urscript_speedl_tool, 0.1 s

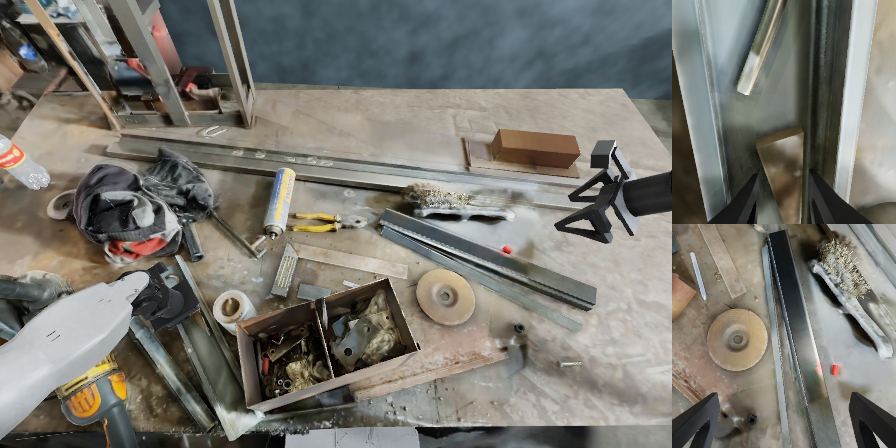R 420 494 333, -47 83 30, 62 7 78, 79. L -346 780 240, 6 99 15, 81 -14 57, 30. Base. Head 0 58. Camera 807, 0 85 53, 100 0 0

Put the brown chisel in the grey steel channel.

speedl(in_tool([-0.112, -0.020, 0.020, 0.10, -0.20, -0.28]), a=5) # right
rq_move(43) # right
speedl(in_tool([0.000, 0.000, 0.000, 0.00, 0.00, 0.00]), a=5) # left
rq_move(146) # left
set_base([0.000, 0.000, 0.00])
set_head([0.00, 0.00])
